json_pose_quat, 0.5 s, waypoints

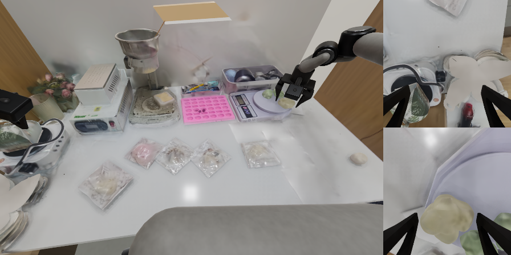R 556 -321 57, 0 0 -100, 58 81 0, 71. L 269 436 184, -1 0 -100, -100 3 1, 88. Base. Camera 67 59 427, 69 -1 -72, -2 -100 0
{"right": {"position": [0.556, -0.321, 0.057], "rotation": [0.002, 0.305, 0.953, 0.000], "gripper": 0.071}, "left": {"position": [0.269, 0.436, 0.184], "rotation": [0.001, 0.696, -0.718, -0.002], "gripper": 0.088}, "base": [0.000, 0.000, 0.000]}

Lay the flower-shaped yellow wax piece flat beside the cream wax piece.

{"right": {"rotation": [0.001, 0.304, 0.953, -0.001], "gripper": 0.048}, "left": {"gripper": 0.089}}
